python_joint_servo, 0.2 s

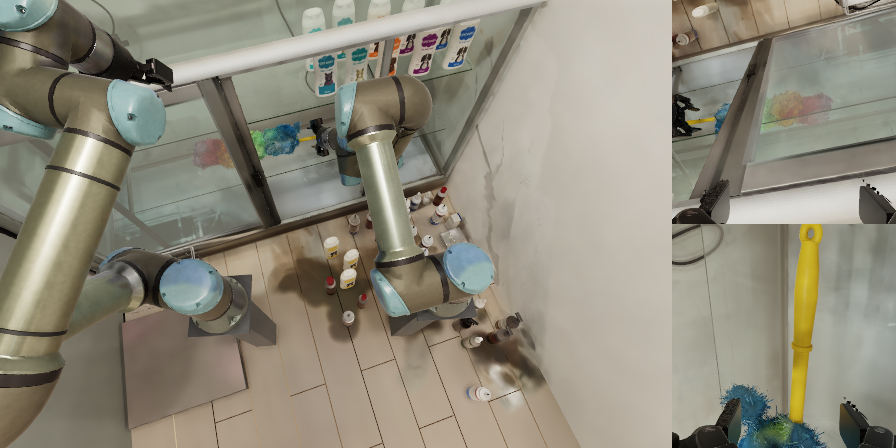R joints 100 -23 100 -212 -72 -91, 678 37 537, 60 42 -68, -69 -15 -71, 69. L joints 72 -126 112 -104 -83 -15, 375 359 1103, 46 -2 -89, 1 100 -1, 87. Camera -210 6 1642, 41 -3 -91, -7 -100 0
right.servo_j([1.744, -0.408, 1.744, -3.695, -1.259, -1.586])
right.gripper.move(0.069)
left.servo_j([1.255, -2.200, 1.961, -1.808, -1.451, -0.259])
left.gripper.move(0.087)

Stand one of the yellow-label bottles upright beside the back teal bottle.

right.servo_j([1.782, -0.492, 1.880, -3.655, -1.341, -1.586])
right.gripper.move(0.068)
